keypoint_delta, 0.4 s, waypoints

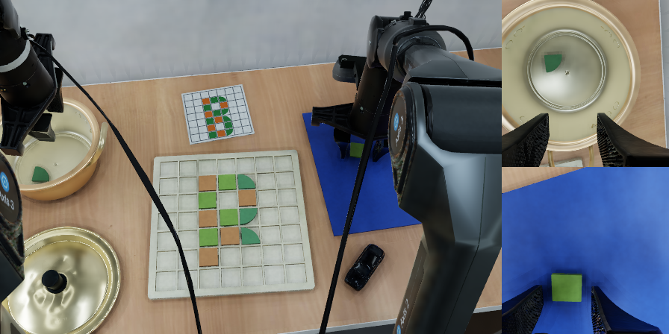R 168 638 415, 0 100 -1, 99 0 -15, 44. L -273 539 398, -3 99 12, 7 -12 99, 42. Camera 655, 0 86 52, 100 0 0

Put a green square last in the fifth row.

R500500501526500496474500504 L500500499501499506499501498
